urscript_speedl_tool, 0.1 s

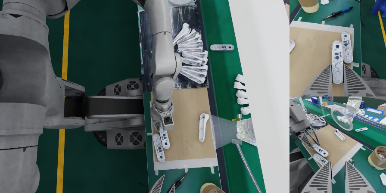R 89 696 -210, 46 71 53, 76 0 -65, 42. L 89 807 8, 9 88 -46, -98 -1 -21, 33. Base. Camera 845, 0 98 20, 100 0 0

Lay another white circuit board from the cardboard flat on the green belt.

speedl(in_tool([0.000, 0.000, 0.000, 0.00, 0.00, 0.00]), a=5) # right
rq_move(165) # right
speedl(in_tool([0.075, -0.019, -0.118, 0.04, 0.02, 0.02]), a=5) # left
rq_move(191) # left
set_base([0.000, 0.000, 0.00])
